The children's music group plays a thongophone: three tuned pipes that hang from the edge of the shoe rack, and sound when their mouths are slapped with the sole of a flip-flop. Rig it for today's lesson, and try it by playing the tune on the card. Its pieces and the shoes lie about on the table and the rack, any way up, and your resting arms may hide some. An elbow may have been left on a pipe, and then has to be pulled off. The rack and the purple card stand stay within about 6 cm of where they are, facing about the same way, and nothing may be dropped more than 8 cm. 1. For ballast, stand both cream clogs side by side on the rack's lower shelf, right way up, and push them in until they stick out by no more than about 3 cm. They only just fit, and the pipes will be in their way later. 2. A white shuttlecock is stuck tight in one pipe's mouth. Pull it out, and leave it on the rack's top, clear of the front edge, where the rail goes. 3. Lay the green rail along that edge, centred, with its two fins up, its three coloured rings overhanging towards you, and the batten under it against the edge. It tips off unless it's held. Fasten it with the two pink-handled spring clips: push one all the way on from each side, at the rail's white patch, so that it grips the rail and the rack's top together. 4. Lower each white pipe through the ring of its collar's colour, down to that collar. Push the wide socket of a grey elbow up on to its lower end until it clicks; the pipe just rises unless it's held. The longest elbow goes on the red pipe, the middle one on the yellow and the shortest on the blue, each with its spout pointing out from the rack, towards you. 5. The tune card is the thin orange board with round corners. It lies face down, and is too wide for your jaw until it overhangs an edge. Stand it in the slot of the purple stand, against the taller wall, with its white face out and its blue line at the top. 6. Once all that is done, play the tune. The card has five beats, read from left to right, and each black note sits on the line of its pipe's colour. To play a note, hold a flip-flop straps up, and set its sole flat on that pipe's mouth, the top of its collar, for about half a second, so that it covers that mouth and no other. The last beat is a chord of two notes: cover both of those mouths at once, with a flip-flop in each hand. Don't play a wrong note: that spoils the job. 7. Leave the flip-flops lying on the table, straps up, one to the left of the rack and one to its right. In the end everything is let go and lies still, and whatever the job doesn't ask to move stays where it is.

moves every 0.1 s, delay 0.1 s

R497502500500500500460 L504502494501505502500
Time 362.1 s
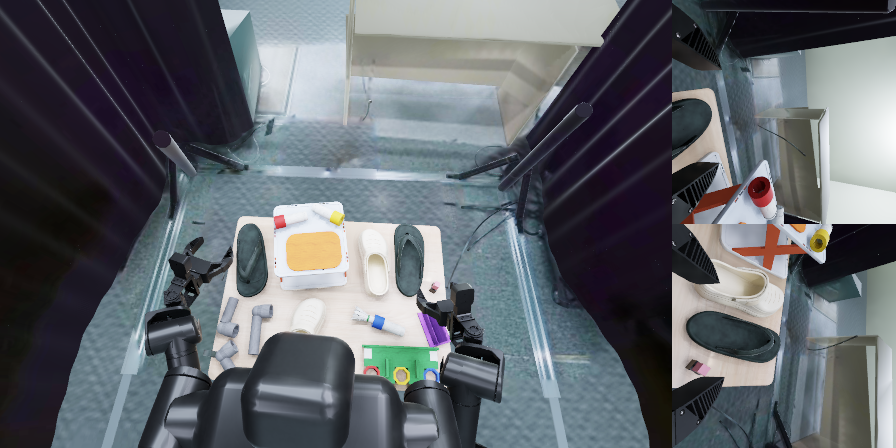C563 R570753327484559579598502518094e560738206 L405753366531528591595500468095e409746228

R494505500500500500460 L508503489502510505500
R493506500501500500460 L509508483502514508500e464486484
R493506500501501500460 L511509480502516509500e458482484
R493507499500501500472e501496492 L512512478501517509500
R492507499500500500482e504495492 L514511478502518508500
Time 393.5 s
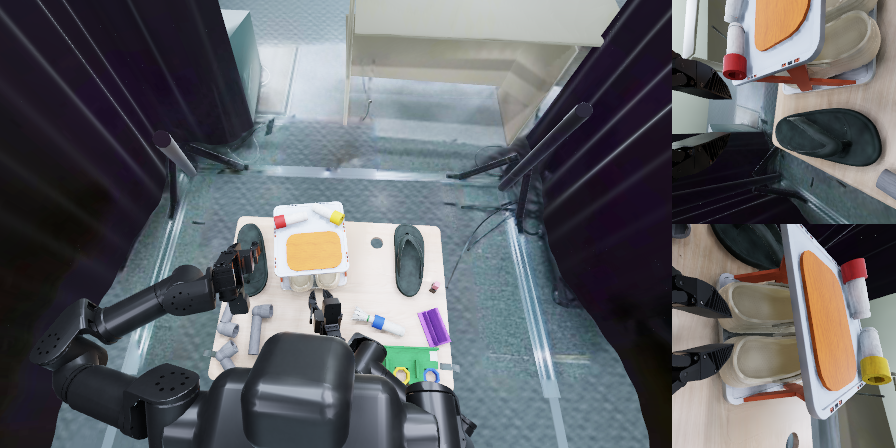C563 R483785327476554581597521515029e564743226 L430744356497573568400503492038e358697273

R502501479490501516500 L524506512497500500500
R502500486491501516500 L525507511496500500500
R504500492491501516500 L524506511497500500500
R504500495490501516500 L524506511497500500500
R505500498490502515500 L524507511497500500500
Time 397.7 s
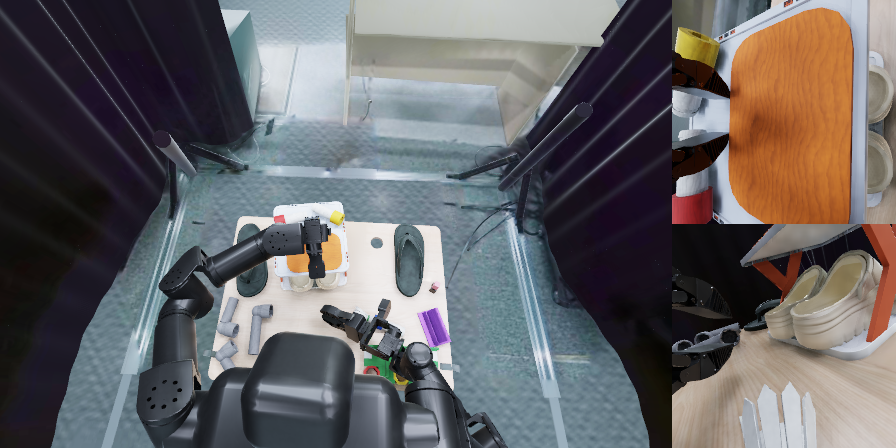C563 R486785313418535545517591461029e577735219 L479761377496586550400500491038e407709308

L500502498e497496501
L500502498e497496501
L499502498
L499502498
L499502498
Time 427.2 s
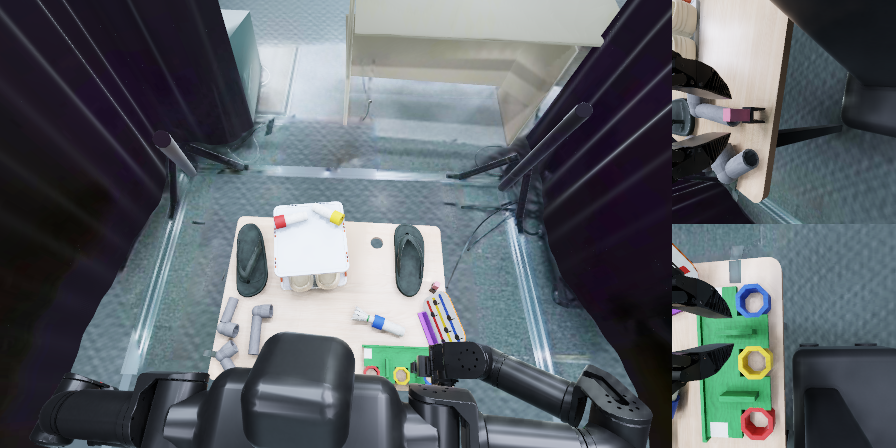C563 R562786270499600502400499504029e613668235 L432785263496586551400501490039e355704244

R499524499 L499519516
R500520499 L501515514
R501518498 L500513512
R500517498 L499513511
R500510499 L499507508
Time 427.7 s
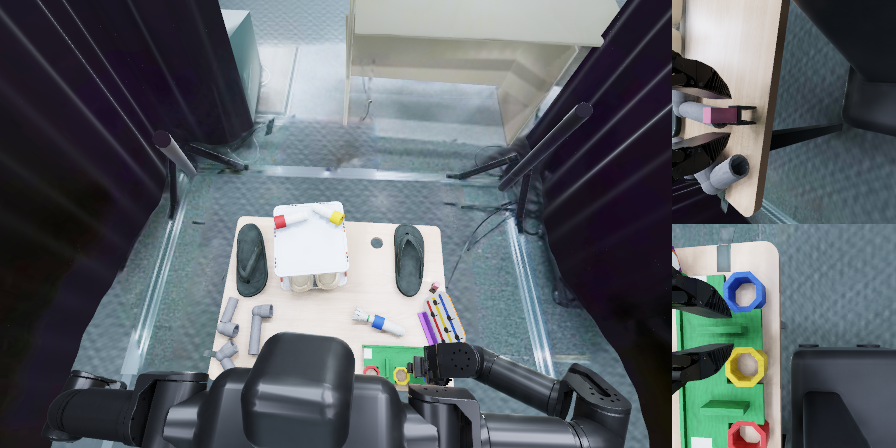C563 R562796270499600501400499503029e613677237 L431793268494586550401499490039e356707245

R500504500 L500502504
R501501500500501500471 L501499502500499499461
R500501500500500500471 L500499502500499499461
R500500499500500500480 L500499503501500500469
R500500499500500500493 L500499502501500500483
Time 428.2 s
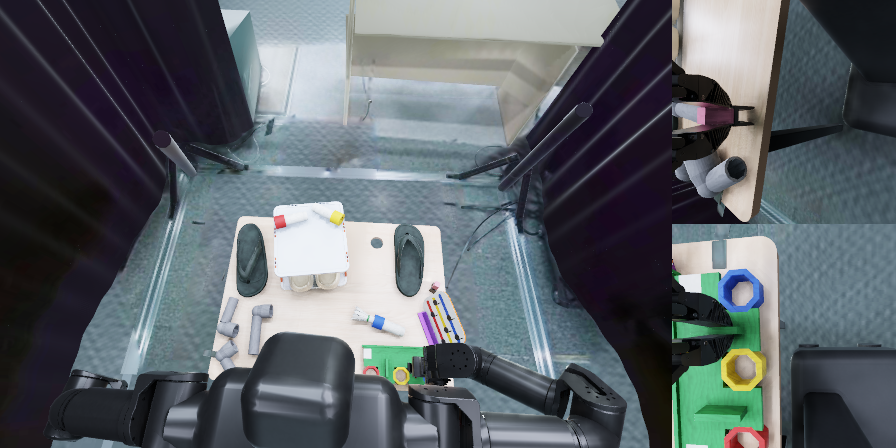C563 R562798270499600501400499504008e613679237 L431795269494586550401500489018e357708246

R500500499500500500493 L500499502501500500483
R500500499500500500493 L501499502500500500483
R500490499 L501488502
R500479499 L501478502
R500472502 L501471502
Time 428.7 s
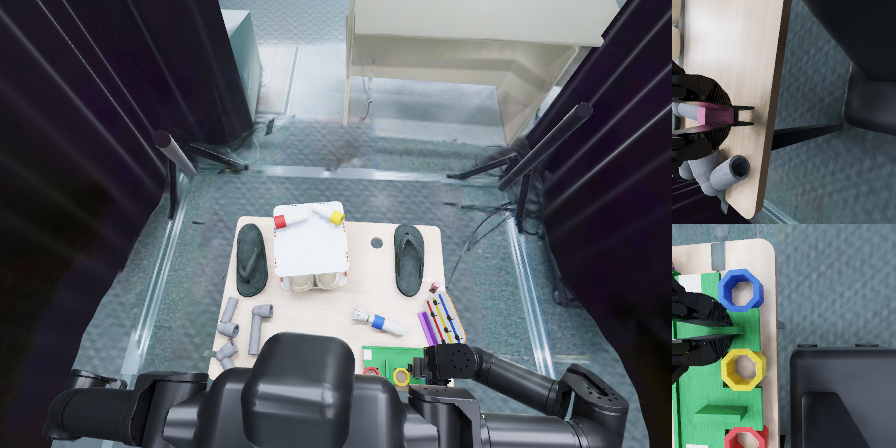C563 R562796269499600500400499504008e613677237 L431792269494586550401499489018e356707246

R500470503 L501469502
R500481503 L501481501
R500493503 L501493501
hold
L500498501
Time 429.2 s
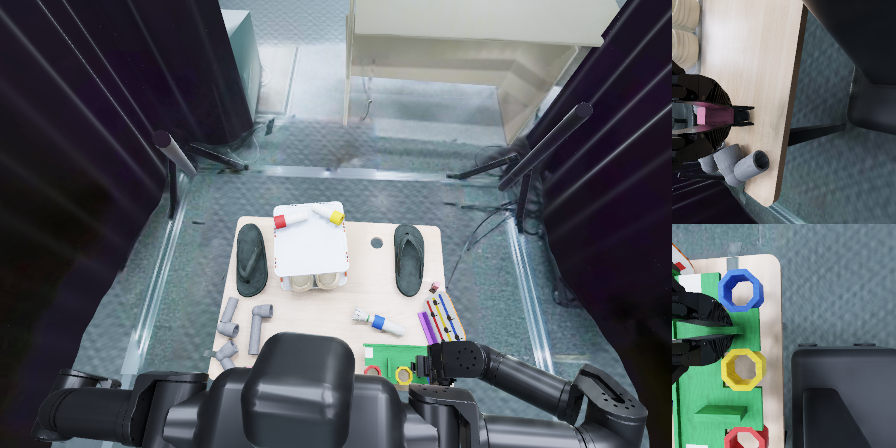C563 R562787270499600501400499504008e613670236 L431783270494586550401499489018e354701246

L501498501
L501499501
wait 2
R492495507 L501497508501500494490
R484490515 L501495516501500488490
R475487523500498501493 L498493521501500485490
R475486525 L499491524502500484490
R482490521 L497493518502499489490
R482490521 L497493518502499489490
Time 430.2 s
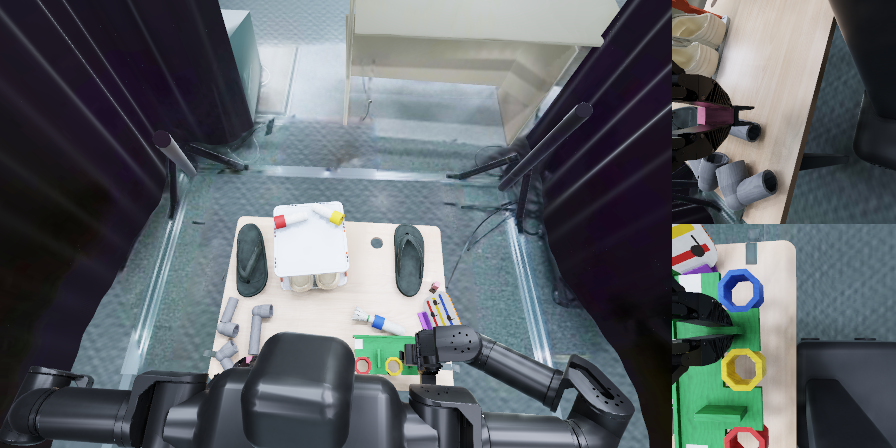C563 R553782277499600500400499503008e613679240 L432781277515584551403522490018e350687247

R479488522500499500493 L500493520501500486490
R479488521 L496494519502500489490
R480489522501498500493 L497494520502500489490
R478487523 L498494521501500487490
R479488521 L497494521502500489490
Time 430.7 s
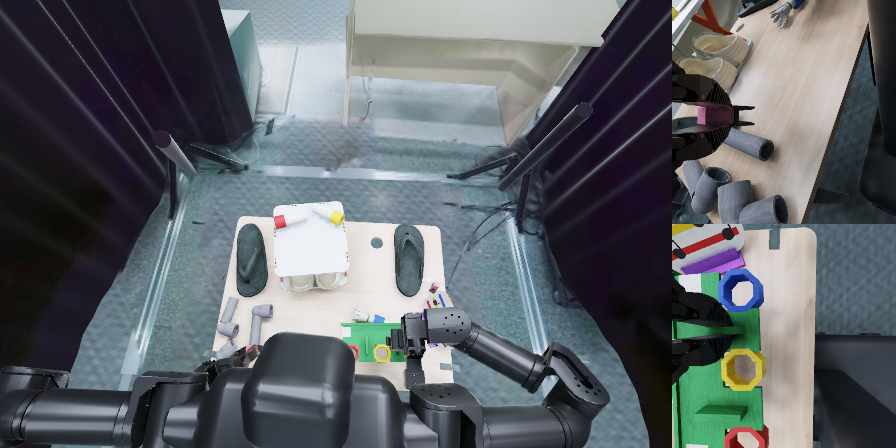C563 R543776286500600499400500501008e610690247 L433778285535578552411545491018e348676246

R480489521 L497494521503500489490
R477488523500499500493 L498493523502500486490
R479489521 L496494521502500488490
R480489521 L497494523502500489490
R478487522500499500493 L499494525501501487490
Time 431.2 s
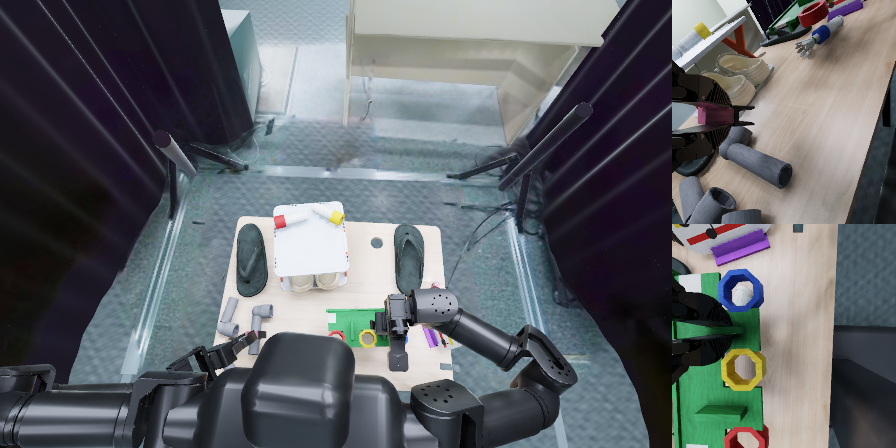C563 R532769296500600500400500499008e604702258 L433775295552566554425565493018e348669247

R479489520 L498494524502501489490
R480489520 L497494525503500489490
R478488522500499500493e485499532 L499494527502500486490
R479489520e488492530 L499495525502500488490
R480489521 L498494527502500488490
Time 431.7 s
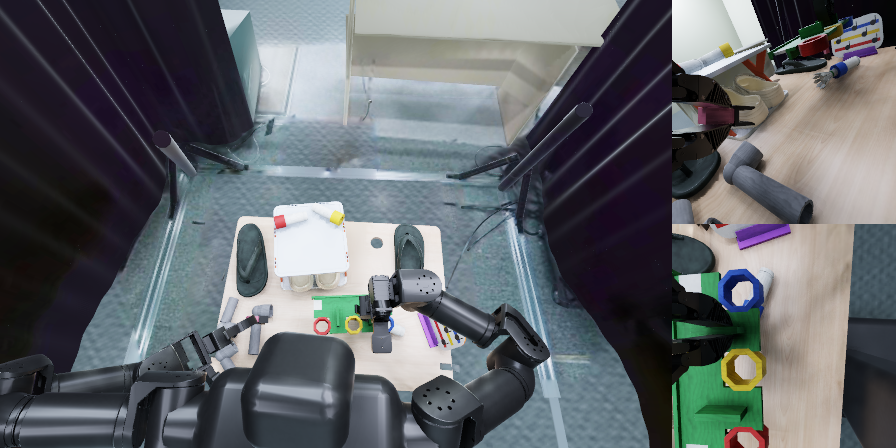C563 R522763306500600500400500496008e596706271 L433772306566551555442582495018e348671248

R477489521499499500493 L500493528501501486490
R479490519 L498494527502500489490
R479492520e484487528 L498494528502500488490
R475492521500499500493e482482531 L500493529502501485490
R479492520 L498494528502500489490
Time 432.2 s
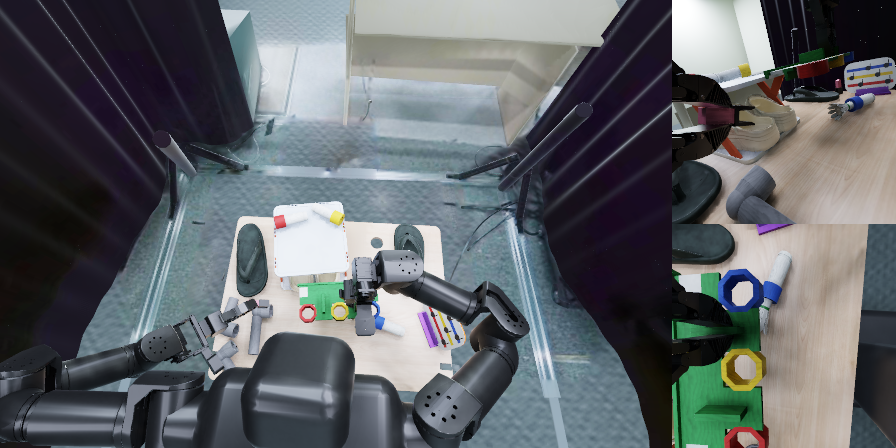C563 R510758316499600499400499495008e587704284 L434768318577532555464593497018e349679251

R478494519 L498495527502500489490
R477496518499500499493 L500493527502500487490
R477495517e480481524 L499495527501500488490
R487498510e492476517 L498497516501500494490
R492498511501499499493 L498498514501499495490
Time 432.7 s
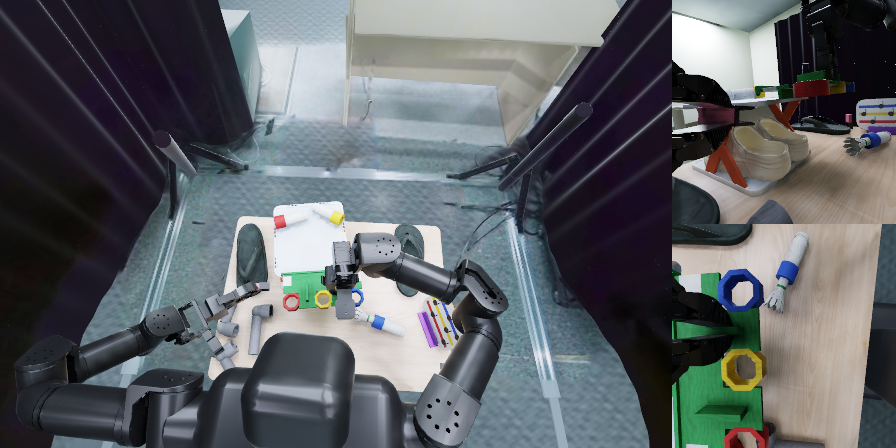C563 R499755324499600498400499493008e577699295 L434765330583514555484599499018e351689256

R490500509 L499496513501500494490
R488499508 L500496514501500494490
R490499507e493481511 L499497512501499495490
R492500506e495477511 L500498510501500496490
R496499507 L499498508500500497490
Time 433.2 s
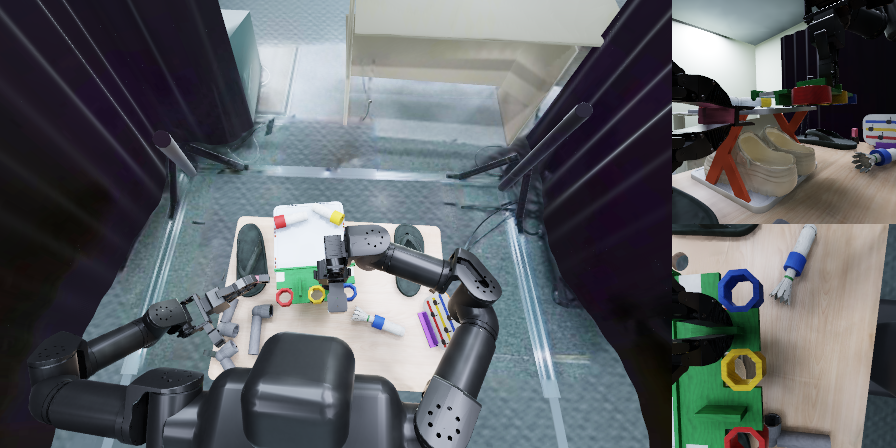C563 R494754327499600498400499492008e573693300 L434764335583505555494600500018e353694258

R496500504 L499497508500500497490
R494500504 L499498507501500497490e503509499
R494500505e494485506 L499498507e503509499
R495500504e495483506 L499500505500499498490
R499499504 L500500503
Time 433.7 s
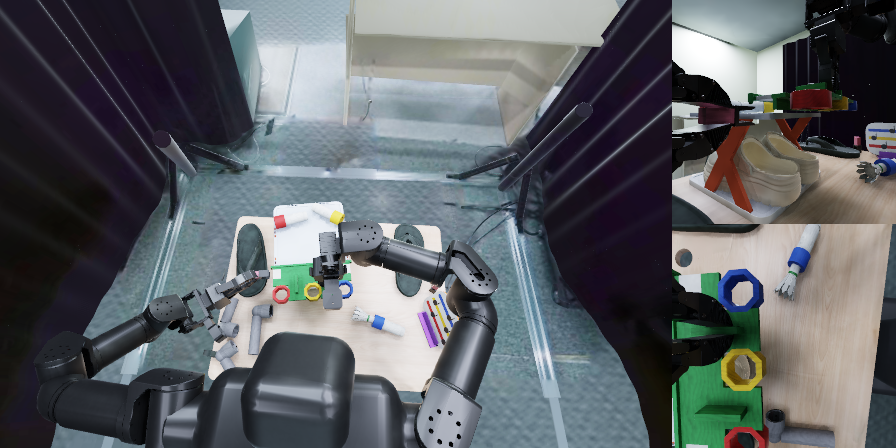C563 R491754329499600498400499492008e570688303 L433763339584501555498600501018e354698259

hold
hold
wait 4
R500506502
R500510503
R501512503
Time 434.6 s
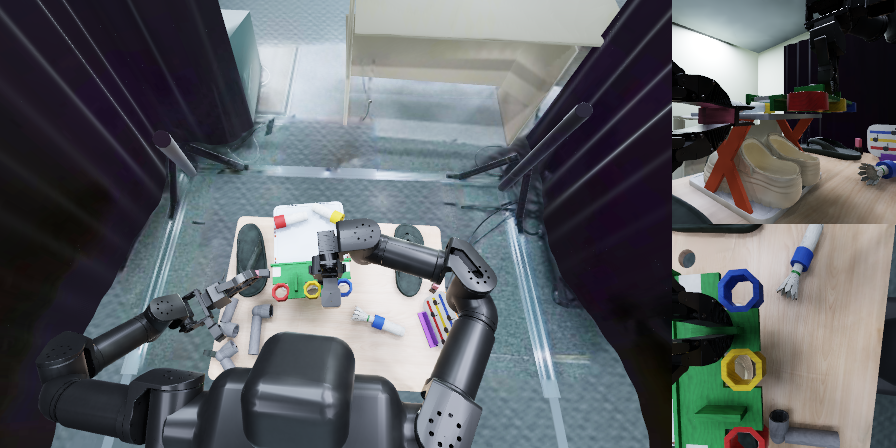C563 R491755331500600499400500493008e569685304 L433763339583500555499600500018e354698259

R500509501
R500507501e498495502
R500506502e498494502
R502503503
R501502504
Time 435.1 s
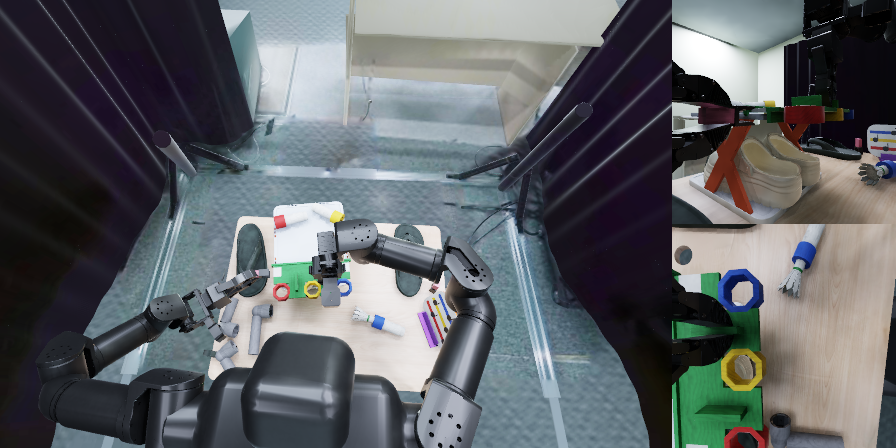C563 R491759332500600499400500493008e568685304 L433763339583500555499600500018e354698259

R500502505
R500502503
R500503501
R500502501
R501502501
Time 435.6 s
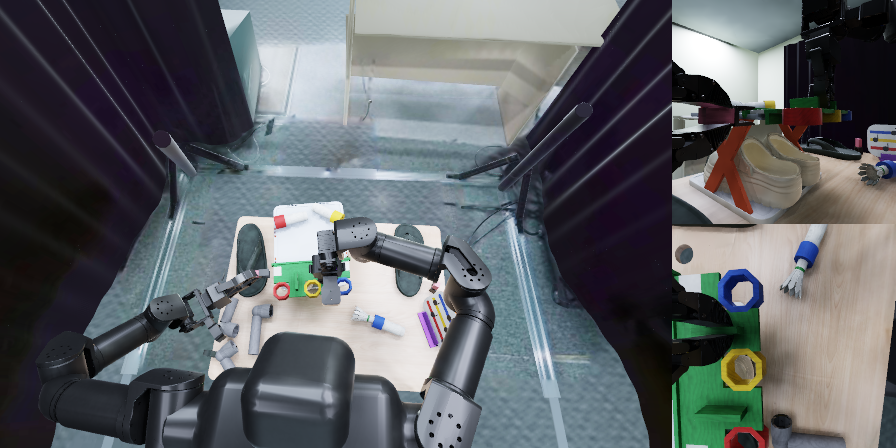C563 R491759333500600499400500492008e567685305 L434763339583500555499600500018e354698259

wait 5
L502500500
L504499500501499499490
L505499500501498499490
L506499499500498499490
L507500499
L509500500
L510500500
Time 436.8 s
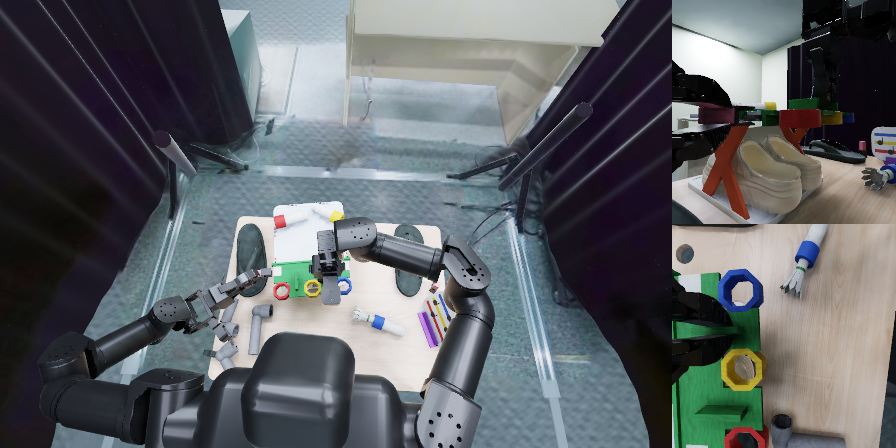C563 R491759333500600499400500492008e567685305 L436763340582499557500600501018e355699259

L510499500
L510499500
L510500500
L506500500
L507499499
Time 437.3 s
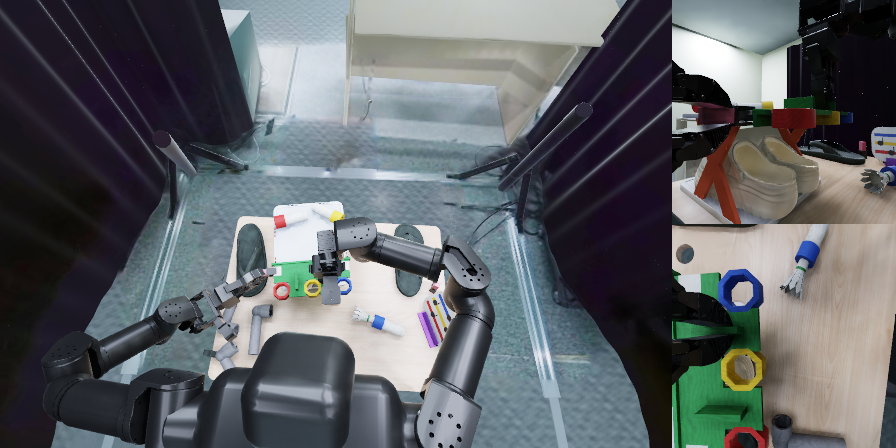C563 R491759333500600499400500492008e567685305 L440763340582499557500600501018e355701259

L508499499
L507499499
L508499499
L509500500
L508499499
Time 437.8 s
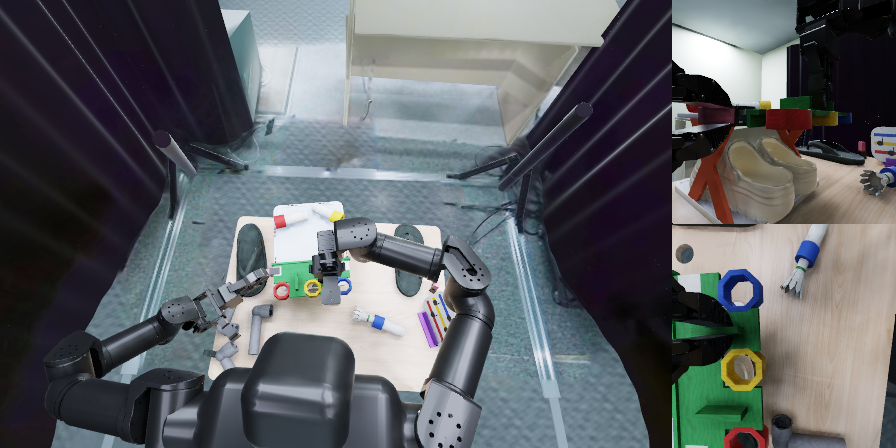C563 R491760333500600499400500492008e567685305 L442763340582499557500600501018e356701259

L504499499
L502500499
hold
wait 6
R500500500500499500516
R500500500500499500516
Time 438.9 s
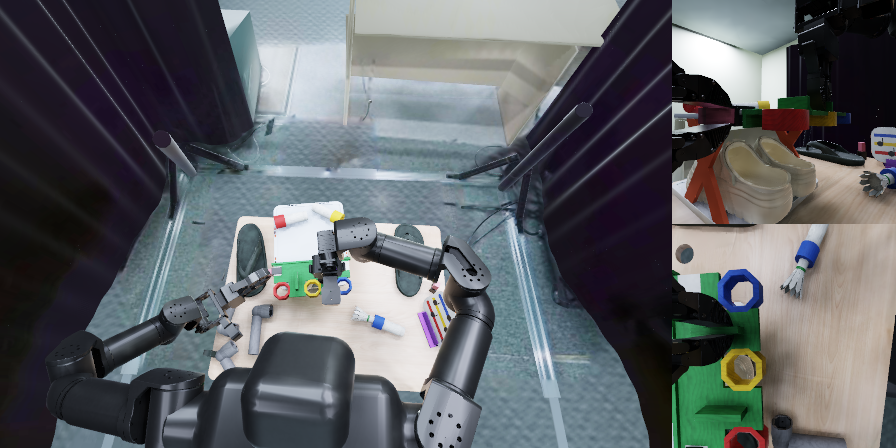C563 R491760333500600499400500492009e567685305 L444763340582499557500600501018e356702260

R499499499500499501513
R498499498500499501505
R498499498
R497498497
R497498497
R497498498
R498486498
R499474498
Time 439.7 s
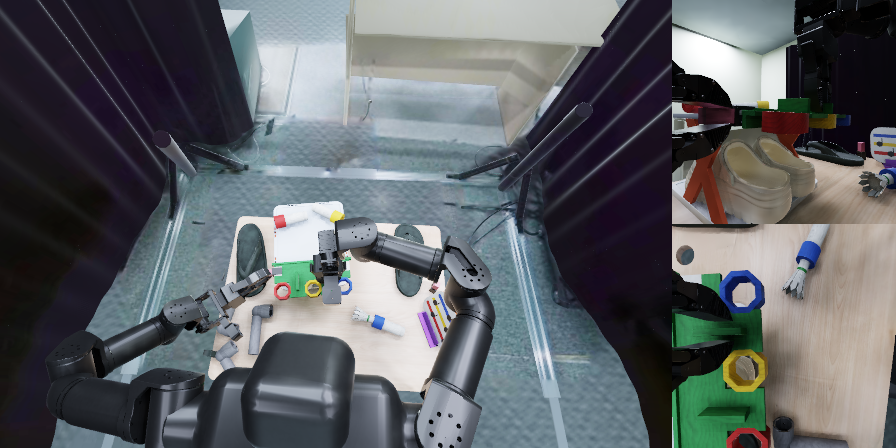C563 R491760333500600499400500493022e569685304 L444763340582499557501600501018e356702260

R513475500504496503511
R527484500507493505511
R527491498505493504508
R525494497505493504500
R529497498507492505500
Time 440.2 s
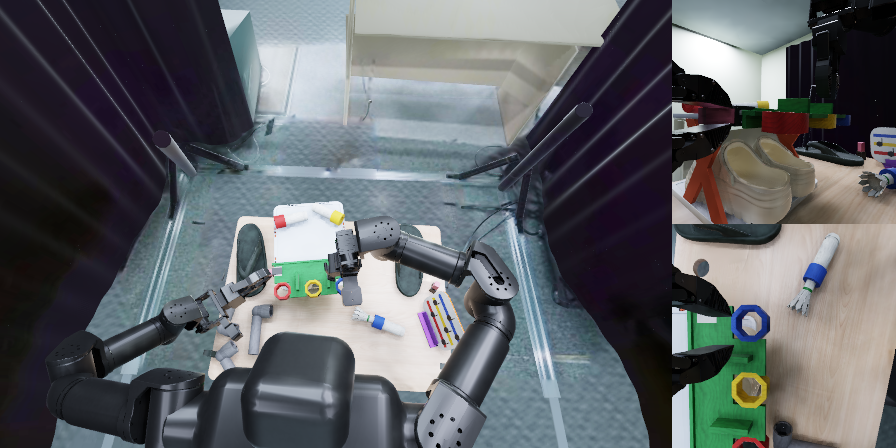C563 R502753334495600505401496486032e579681299 L444763340582499557501600501018e356702260

R534499498507492505500
R520499496504495503500
R520499496504495503500
R526499496506492505500
R535500497507492505500
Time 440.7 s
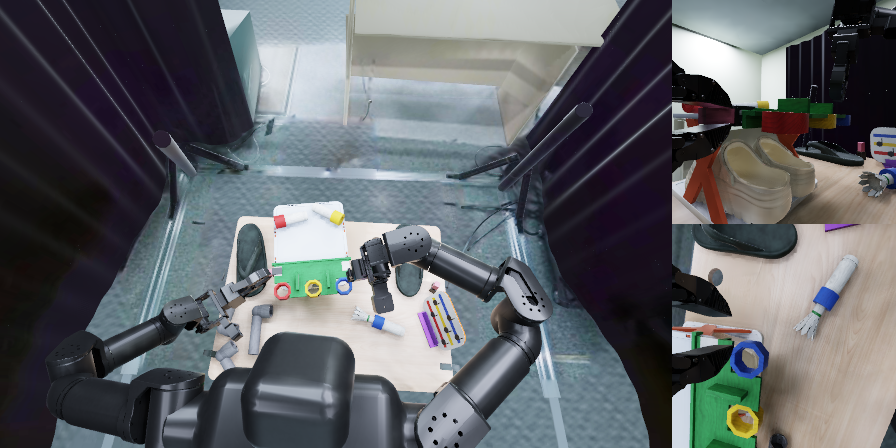C563 R516753334487598515404491474032e592680288 L444763340582499557501600501018e356702260

R520499496504494504500
R520499496504495503500
R527500497506493504500
R535500497507492505500e521502463
R521499497504494503500e512503476
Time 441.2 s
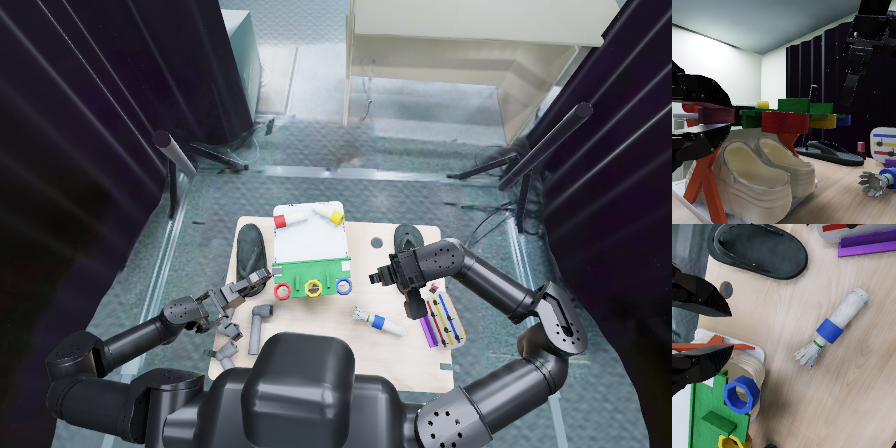C563 R531754334478595524408488463032e603679274 L444763340582499557501600501018e356702260

R520499496504495503500
R526499497506493505500
R536501496507493504500
R520500496504495503500
R519499496504495503500
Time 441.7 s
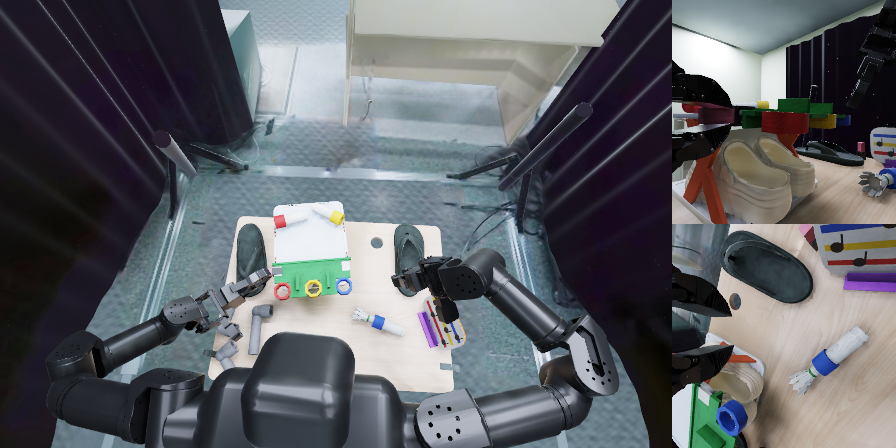C563 R546755334469590530413486453032e610678258 L444763340582499557501600501018e356702260

R526499498506493505500
R535501496506493505500
R520501495504495503500
R520502495504495503500
R525501497506493505500
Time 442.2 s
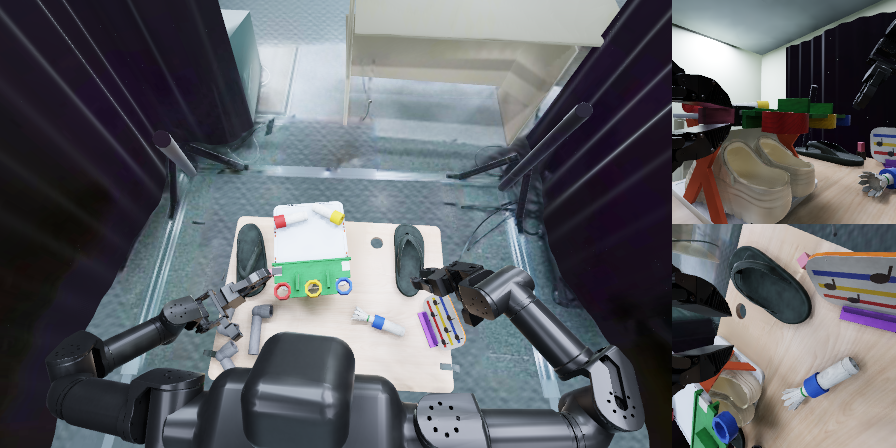C563 R559755334459584535420485442032e613674244 L444763340582499557501600501018e356702260

R536504496506494504500
R521503496503496503500
R522503497503496503500
R527501499506493504500
R538504497506494504500
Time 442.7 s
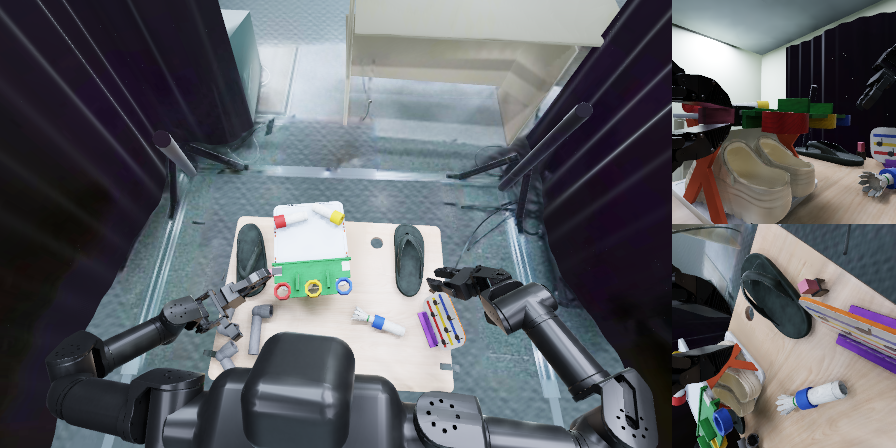C563 R573755333449577538428487432032e613672236 L444763340582499557501600501018e356702260

R523503497503497503500
R524505498504497503500
R527504499507493505500
R536509497506494505500
R526516499506494505500
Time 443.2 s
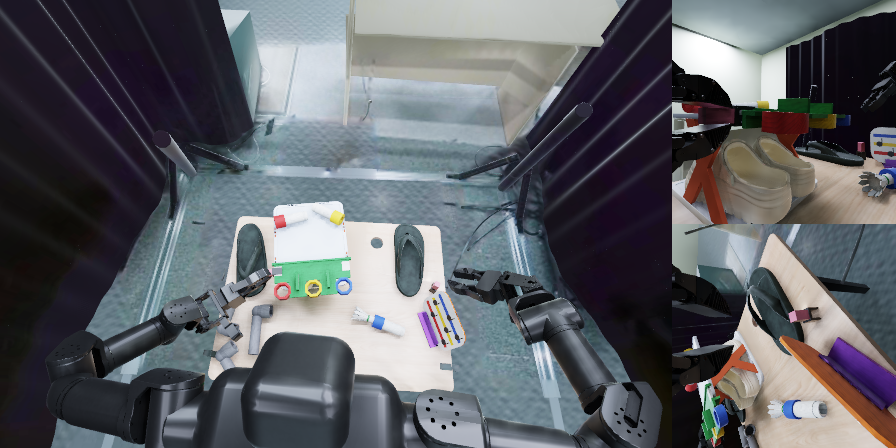C563 R588756333440569541436490423032e613673235 L444763340582499557501600501018e356702260

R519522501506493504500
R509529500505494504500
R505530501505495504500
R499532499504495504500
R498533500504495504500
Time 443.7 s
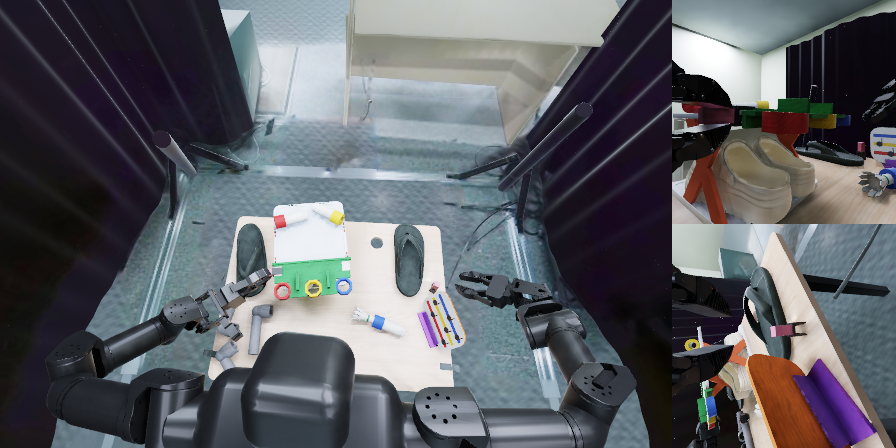C563 R595768333430559540447495416032e612683244 L444763340582499557501600501018e356702260

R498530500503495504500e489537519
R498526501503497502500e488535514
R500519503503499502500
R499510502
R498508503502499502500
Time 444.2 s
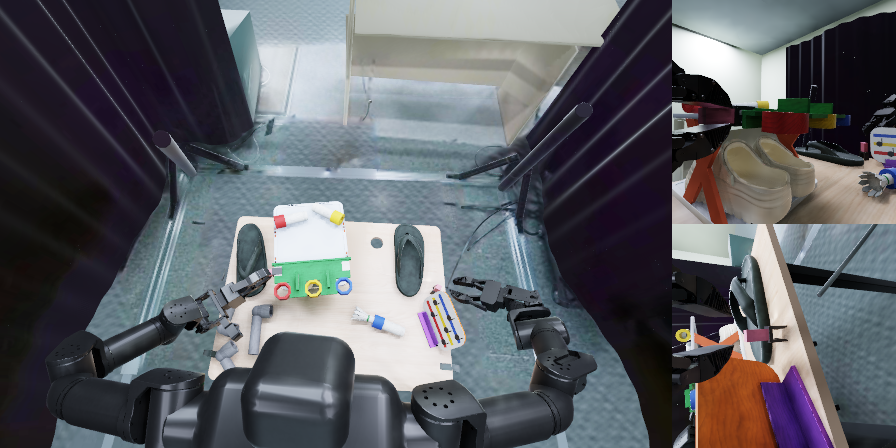C563 R594780333425554538453497412032e607697253 L444763340582499557501600501018e356702260

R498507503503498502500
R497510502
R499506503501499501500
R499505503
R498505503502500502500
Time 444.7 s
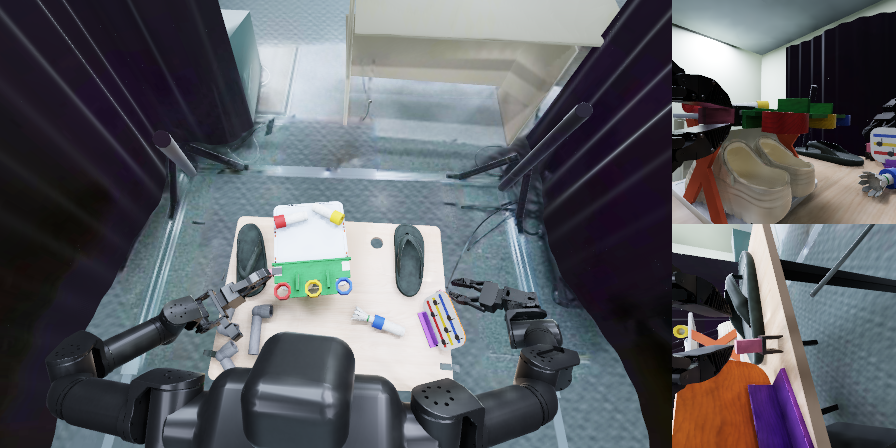C563 R594784333423552537456498410032e603704256 L444763340582499557501600501018e356702260

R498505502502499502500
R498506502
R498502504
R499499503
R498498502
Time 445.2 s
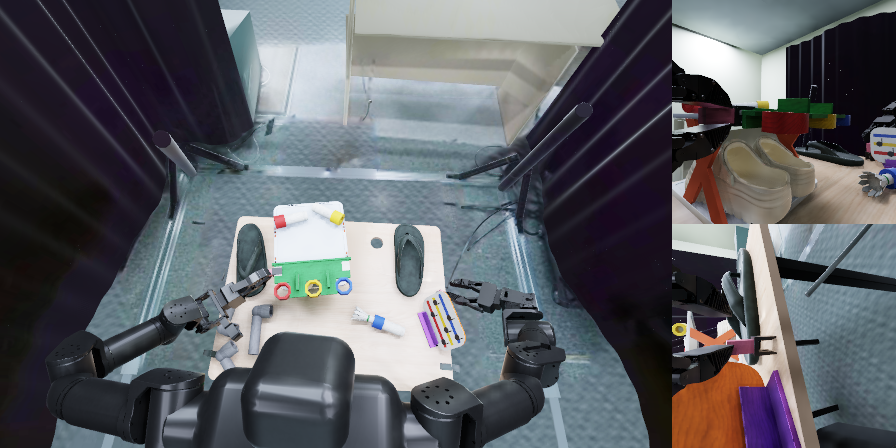C563 R594787333422550537457499410032e599710259 L444763340582499557501600501018e356702260

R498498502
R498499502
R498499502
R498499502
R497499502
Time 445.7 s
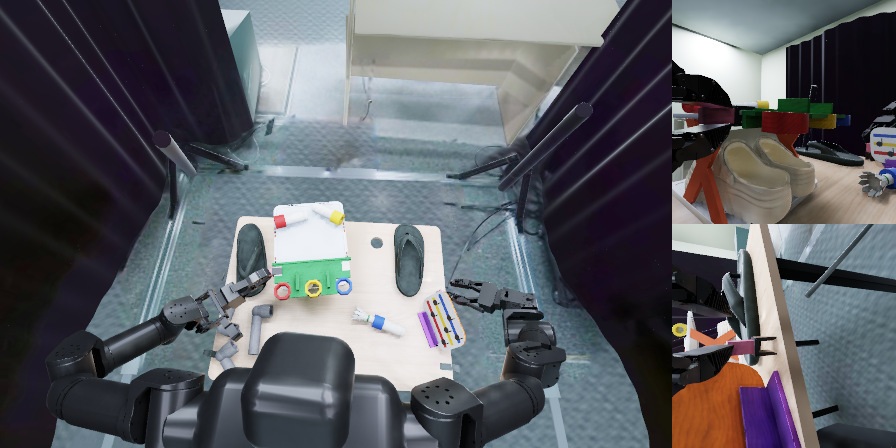C563 R594787333422550537457499410032e600709259 L444763340582499557501600501018e356702260

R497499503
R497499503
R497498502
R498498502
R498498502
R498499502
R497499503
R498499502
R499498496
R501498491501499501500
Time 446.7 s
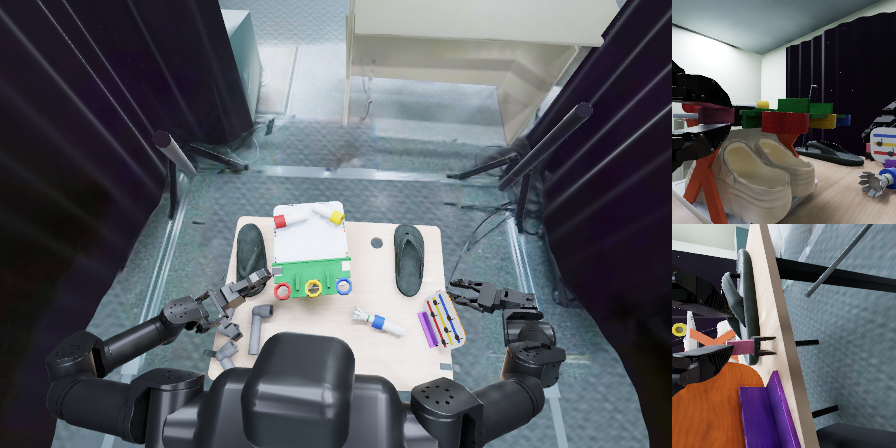C563 R594787333422550537457499410032e600709259 L444763340582499557501600501018e356702260

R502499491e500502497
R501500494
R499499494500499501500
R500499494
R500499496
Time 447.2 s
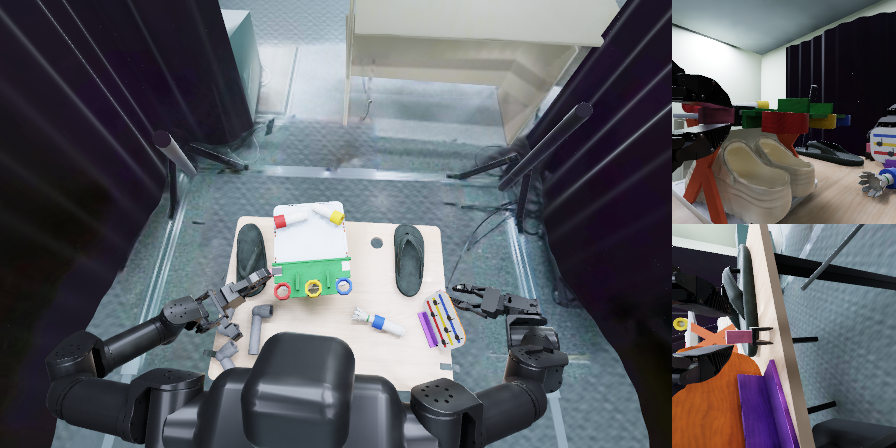C563 R595787328421550536458500409032e600709257 L444763340582499557501600501018e356702260

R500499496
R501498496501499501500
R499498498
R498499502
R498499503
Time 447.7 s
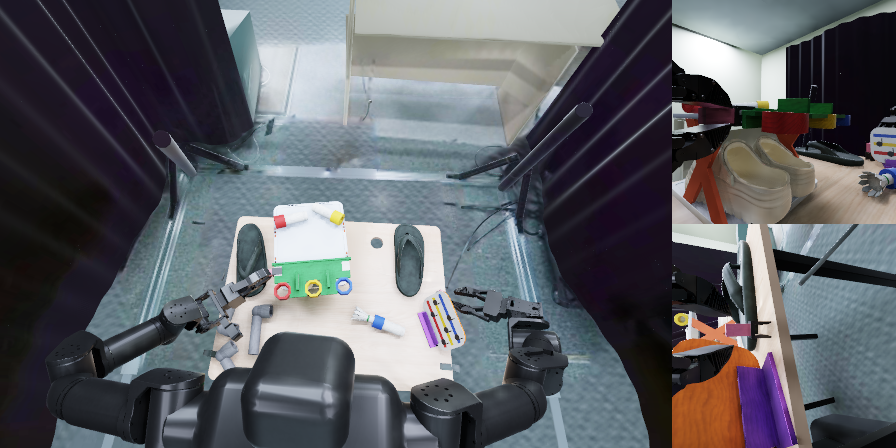C563 R596787325421550535459500409032e600710256 L444763340582499557501600501018e356702260

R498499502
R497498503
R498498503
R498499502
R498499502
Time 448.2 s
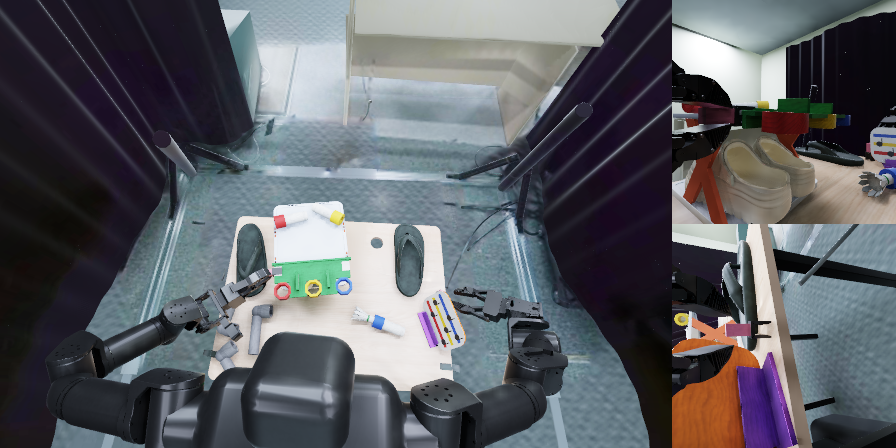C563 R596787325421550535460500409032e600710256 L444763340582499557501600501018e356702260

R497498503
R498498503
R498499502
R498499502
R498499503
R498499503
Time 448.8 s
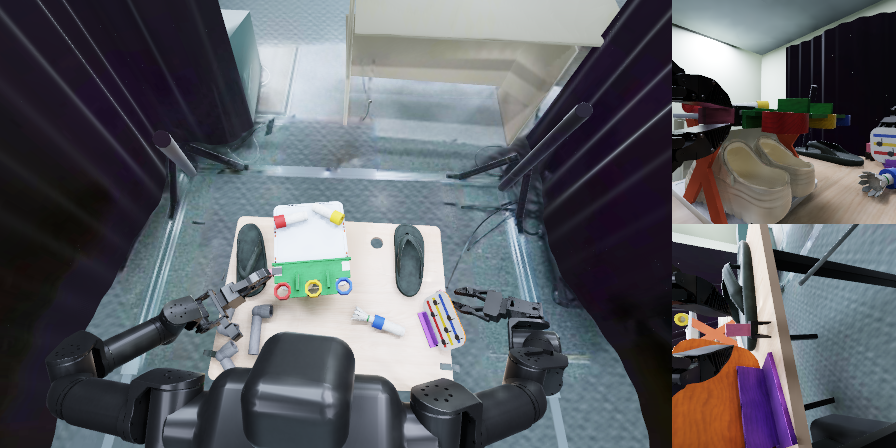C563 R596787325421550535459500409032e600710256 L444763340582499557501600501018e356702260

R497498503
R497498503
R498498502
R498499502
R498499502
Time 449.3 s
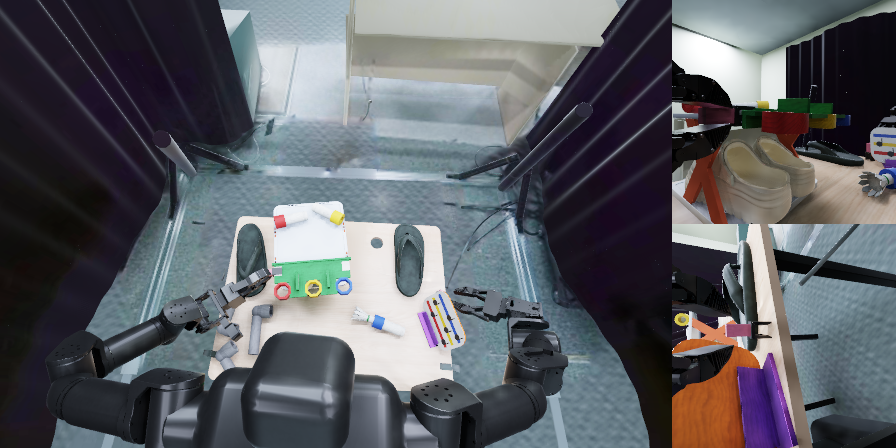C563 R596787326421550535459500409032e600710256 L444763340582499557501600501018e356702260

R489504507500501501500
R480510512500502501500
R477510512
R480508511
R483507510
R483507509
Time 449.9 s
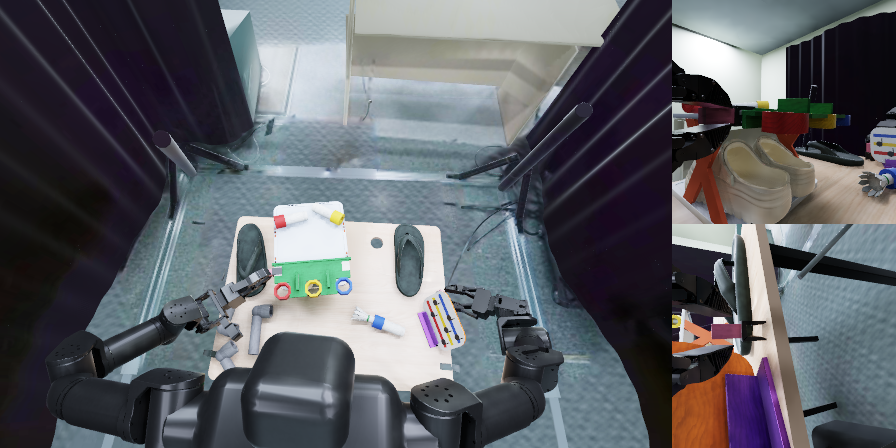C563 R589791329421550537458500409032e600711257 L444763340582499557501600501018e356702260

R489503506
R494500504
R497499504500501501467
R498498503500501501467
R497498502500500501477
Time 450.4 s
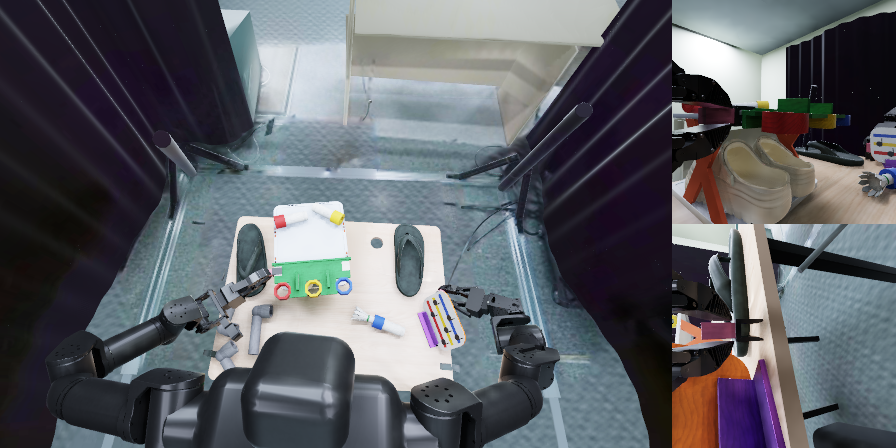C563 R586793331421549537458500409021e599711258 L444763340582499557501600501018e356702260

R498499502500500500483
R498499503501500500483
R498498503501500501483
R503491510
R507483518
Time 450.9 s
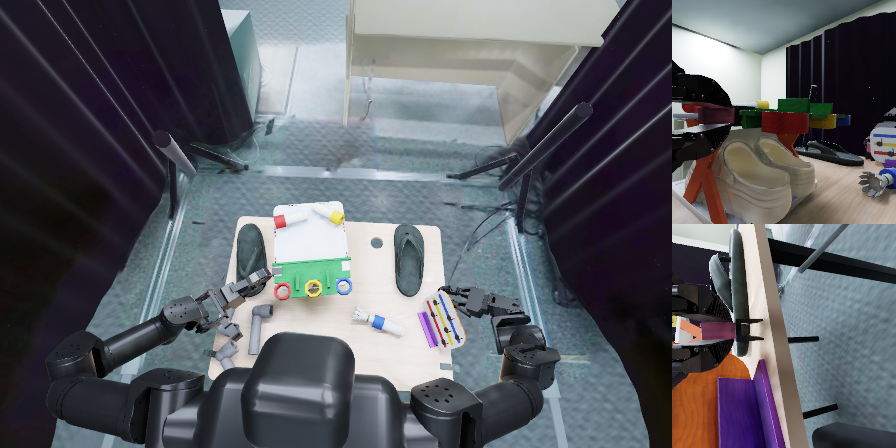C563 R586793330421550536458500409018e599711258 L444763340582499557501600501018e356702260

R511477525
R511476525
R506485517
R501493509
R498498503
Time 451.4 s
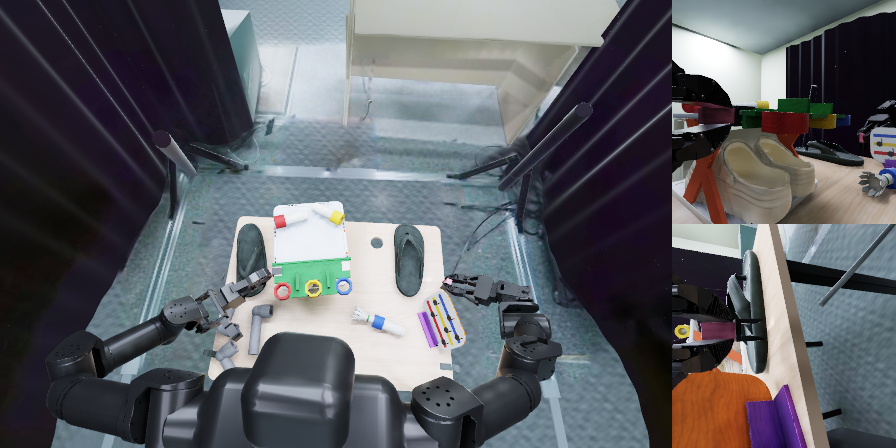C563 R591785338421549537458500409018e598710262 L444763340582499557501600501018e356702260

R498498503
R498498503
R497498503
R497498503
R498498503
R498498503
R498498503
R498498503
R498498503
R498498503
R497498503
R497498503
R498498503
R498498503
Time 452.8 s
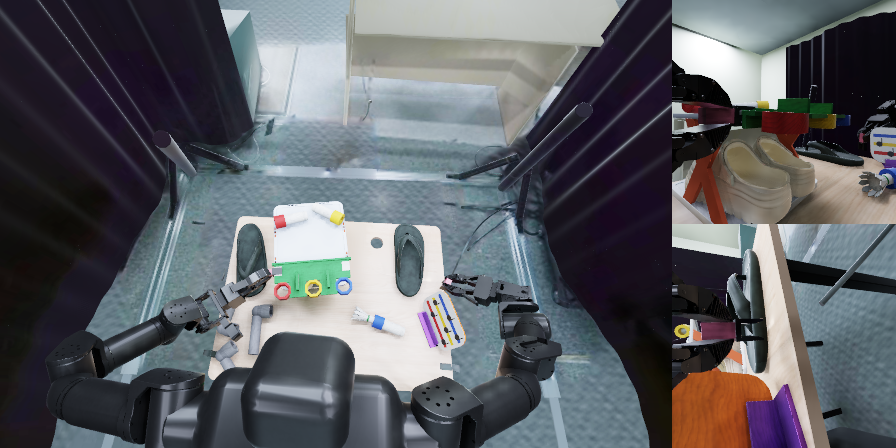C563 R591785338421549537458500409018e598709262 L444763340582499557501600501018e356702260

R498498503
R498498503
R498498503
R498498503
R497498503
R497498503
R498482505
R498467508
R497453510500501502490
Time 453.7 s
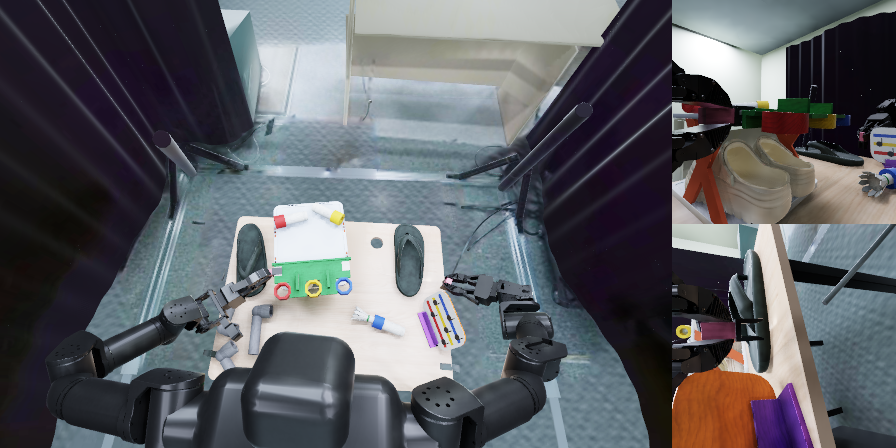C563 R591782339422550537457500410018e601705260 L444763340582499557501600501018e356702260

R492450510499501503490
R486445508497502506490
R481441508496504509490
R475439507495505512490
R472440506493506514490
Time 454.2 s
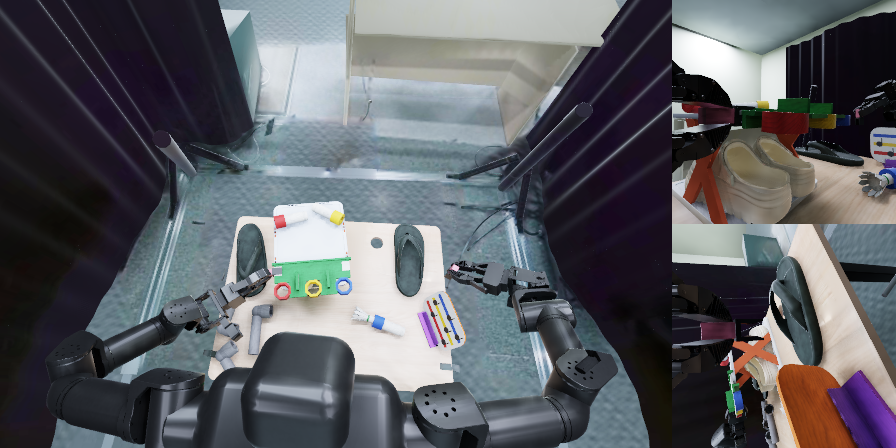C563 R588757341420545539452490413018e611687250 L444763340582499557501600501018e356702260

R469446505492507515490
R468451505492507515490
R468464503491507515490
R469473503491507515490
R469485502490507515490
